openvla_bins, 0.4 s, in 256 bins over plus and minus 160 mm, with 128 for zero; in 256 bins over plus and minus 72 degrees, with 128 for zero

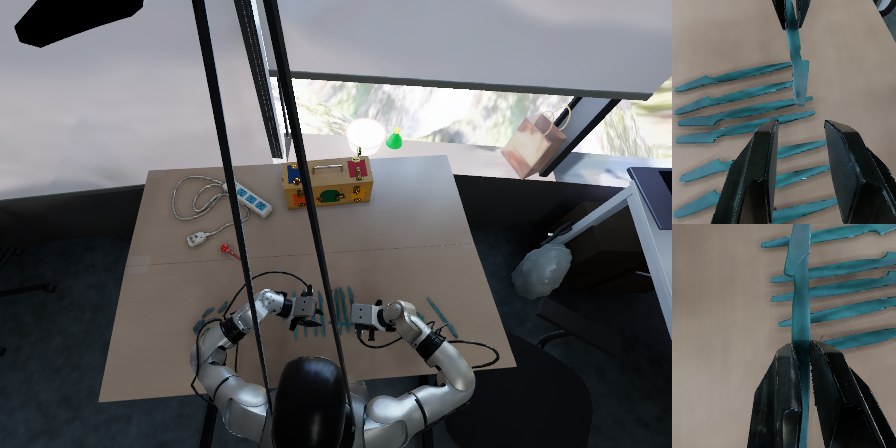R 65 286 929, -59 37 72, 6 -86 50, 9. L -48 267 917, 78 40 48, -13 86 -50, 27. Camera 1021, 1 -47 -88

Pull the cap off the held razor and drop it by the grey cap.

128 128 128 128 128 128 0 128 128 128 128 128 128 88
